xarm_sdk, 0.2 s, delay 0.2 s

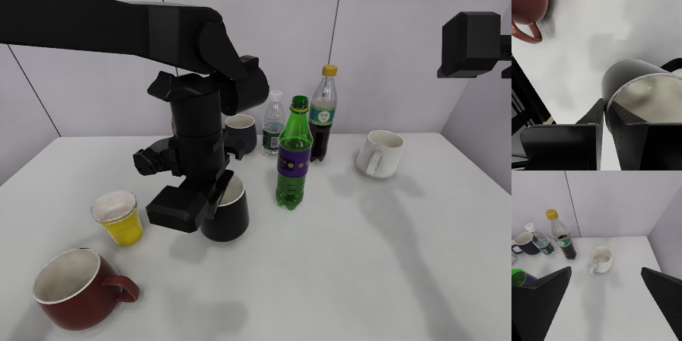R 349 -311 295, 78 -2 -62, -2 -100 0, 86. L 263 63 110, -7 1 -100, 96 -28 -7, 2. Camera 1 -7 404, 78 0 -63, 0 -100 0
right.set_servo_cartesian([349.3, -311.3, 295.2, -179.9, -51.5, -1.3])
right.set_gripper_position(848)
left.set_servo_cartesian([262.7, 62.8, 110.1, -176.1, 0.4, 73.9])
left.set_gripper_position(22)

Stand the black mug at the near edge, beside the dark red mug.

right.set_servo_cartesian([349.4, -311.5, 295.2, -179.9, -51.5, -1.3])
right.set_gripper_position(850)
left.set_servo_cartesian([239.3, 65.3, 105.5, -176.1, -0.8, 24.5])
left.set_gripper_position(0)
